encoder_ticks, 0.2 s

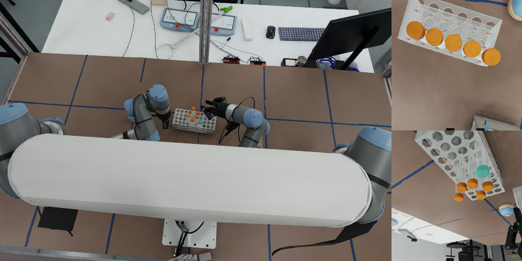R joints 33 -61 101 -34 93 203, 504 -32 272, 48 69 -54, -82 58 0, 36. L joints -38 -125 -102 -85 -115 -162, 454 168 134, 1 -2 -100, 99 16 1, 29. Camera -151 -27 1394, 42 3 -91, 7 -100 0
2426,1356,3199,1660,3104,4359,36,1619,621,885,1085,737,199,29

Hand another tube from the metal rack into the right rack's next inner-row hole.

2426,1356,3199,1659,3104,4359,35,1606,434,1062,1134,723,387,29
